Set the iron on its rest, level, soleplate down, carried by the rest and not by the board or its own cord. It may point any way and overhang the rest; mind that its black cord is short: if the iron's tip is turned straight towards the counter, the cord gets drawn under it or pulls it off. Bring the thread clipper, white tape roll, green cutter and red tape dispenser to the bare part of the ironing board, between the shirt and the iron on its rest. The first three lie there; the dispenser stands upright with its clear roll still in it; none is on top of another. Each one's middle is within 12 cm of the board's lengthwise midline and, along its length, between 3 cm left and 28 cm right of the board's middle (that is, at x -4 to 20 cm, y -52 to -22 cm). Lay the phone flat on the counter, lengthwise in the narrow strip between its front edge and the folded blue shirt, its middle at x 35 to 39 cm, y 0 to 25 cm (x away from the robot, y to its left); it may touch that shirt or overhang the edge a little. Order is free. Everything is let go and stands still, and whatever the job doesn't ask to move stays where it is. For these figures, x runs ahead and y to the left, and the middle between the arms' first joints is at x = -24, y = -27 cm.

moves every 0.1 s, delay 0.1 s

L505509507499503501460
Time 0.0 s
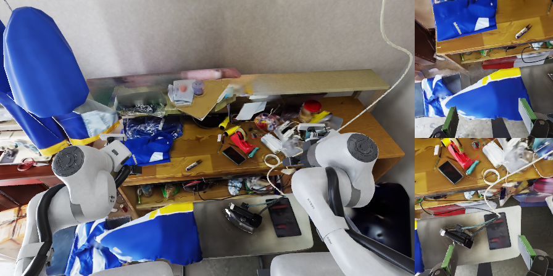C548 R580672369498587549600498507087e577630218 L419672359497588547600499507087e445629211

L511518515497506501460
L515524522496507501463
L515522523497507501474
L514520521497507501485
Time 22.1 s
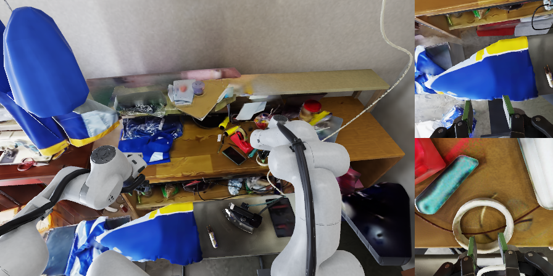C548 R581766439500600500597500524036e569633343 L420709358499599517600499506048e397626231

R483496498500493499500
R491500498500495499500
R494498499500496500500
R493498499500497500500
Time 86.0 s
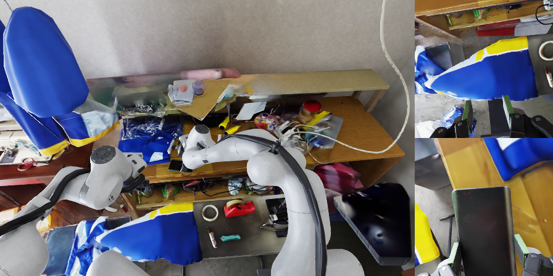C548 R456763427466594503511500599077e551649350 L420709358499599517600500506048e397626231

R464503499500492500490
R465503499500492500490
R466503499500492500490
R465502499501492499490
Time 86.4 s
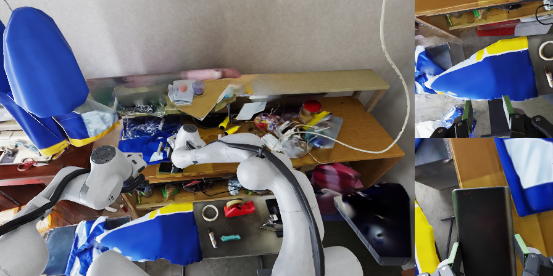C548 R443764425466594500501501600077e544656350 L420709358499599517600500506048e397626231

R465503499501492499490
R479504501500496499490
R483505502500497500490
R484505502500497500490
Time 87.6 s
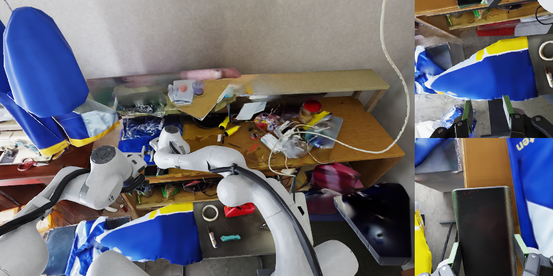C548 R420768424466594495486500599077e527678347 L420709358499599517600500506048e397626231

R500508501
R500510501
R499508501
R499504501
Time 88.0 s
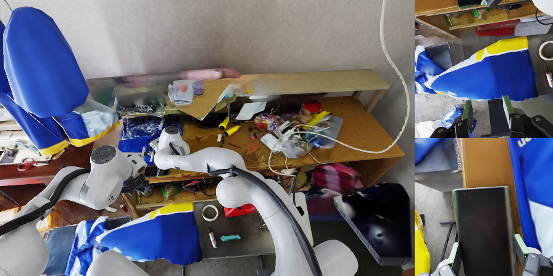C548 R420771424466594494486501599077e526680346 L420709358499599517600500506048e397626231

R500502501
R500502501
R500502501
R500502501
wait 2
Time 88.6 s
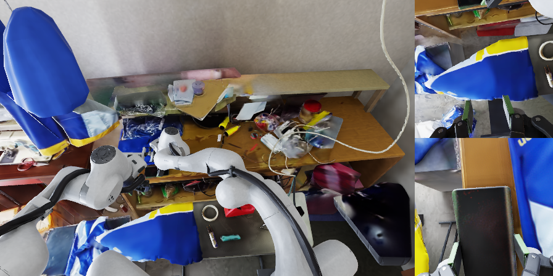C548 R420771424466594495486500599077e526681346 L420709358499599517600500506048e397626231

hold
hold
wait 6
R500500500500500500514
R500500500500500500510
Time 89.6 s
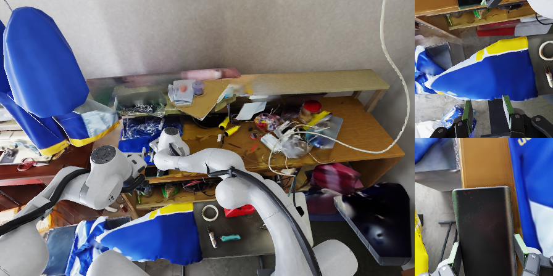C548 R420772424466594495486500599077e526681346 L420709358499599517600500506048e397626231

R500500500500500500510
R500500500500500500506
R501487501
R502475500
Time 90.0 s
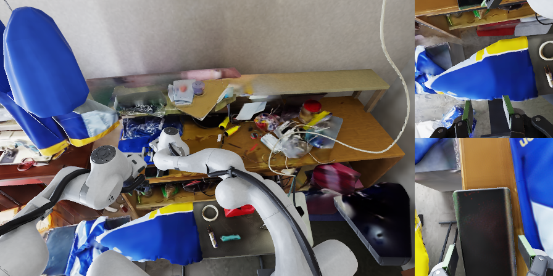C548 R420771424466594495486500599087e526680346 L420709358499599517600500506048e397626231

R509466495
R515469489
R520477487
R521479487
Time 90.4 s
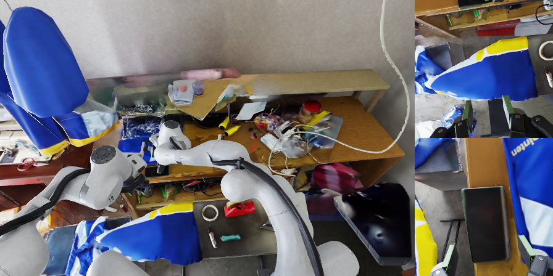C548 R424758423467594496486500599087e531667347 L420709358499599517600500506048e397626231

R520480486
R520478486
R520479487
R520479487
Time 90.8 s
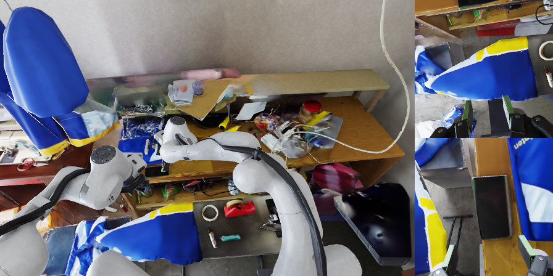C548 R432749419467594496486500599087e540653347 L420709358499599517600500506048e397626231

R520479487
R520478486
R519480487
R518482488
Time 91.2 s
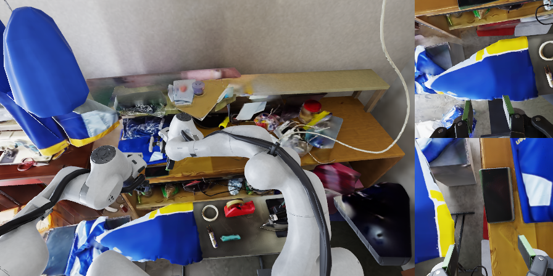C548 R440740416466594496486500599087e547642344 L420709358499599517600500506048e397626231

R510491492
R503498495
R498503497
R499502498
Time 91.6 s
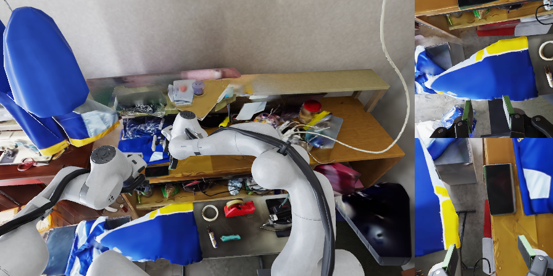C548 R444736413466594495486500599087e551636342 L420709358499599517600500506048e397626231

hold
hold
hold
hold
